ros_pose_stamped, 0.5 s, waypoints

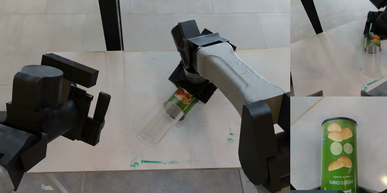R 487 -119 50, 34 -21 -92, -63 -77 -6, 65. L 334 130 200, 69 -31 -66, -42 -91 -1, 74. Camera 42 8 763, 52 -1 -85, -1 -100 0
right_pose: {position: {x: 0.4865, y: -0.1192, z: 0.0497}, orientation: {x: 0.919, y: -0.335, z: 0.202, w: 0.040}}
right_gripper: {position: 0.0652}
left_pose: {position: {x: 0.3340, y: 0.1302, z: 0.2000}, orientation: {x: 0.889, y: -0.197, z: 0.406, w: 0.085}}
left_gripper: {position: 0.0740}

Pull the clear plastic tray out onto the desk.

right_pose: {position: {x: 0.4921, y: -0.1228, z: 0.0669}, orientation: {x: 0.899, y: -0.375, z: 0.224, w: 0.030}}
right_gripper: {position: 0.0544}
left_pose: {position: {x: 0.3162, y: 0.0543, z: 0.1321}, orientation: {x: 0.862, y: -0.343, z: 0.345, w: 0.141}}
